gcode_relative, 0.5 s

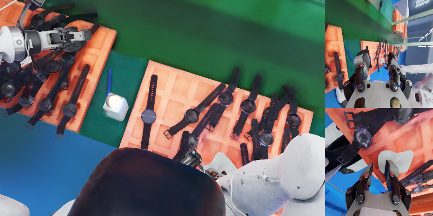R 237 -121 52, 13 24 -96, 87 -49 -1, 33. L 452 296 293, 57 -67 -47, 0 -58 82, 49. Camera 146 -20 1218, 21 7 -97, 33 -94 0

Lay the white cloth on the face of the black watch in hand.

T1 G91 G1 X-0.8 Y-0.3 Z-2.6 A0.1 B0.0 C0.4 S0.0
T2 G91 G1 X0.0 Y0.0 Z0.0 A0.0 B0.0 C0.0 S50.5
